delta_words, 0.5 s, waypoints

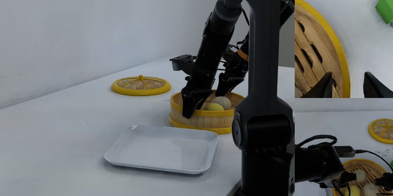R 219 331 1158, -40 89 24, 54 1 84, 32. L 109 331 990, -25 96 15, -53 -1 -85, 32. Camera 387, 0 29 96, 100 0 0

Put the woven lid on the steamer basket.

R left 45 up 44 away 49 ccw 2 open 1 L left 21 up 52 near 52 tipaway 1 cw 3 tipleft 2 open 1
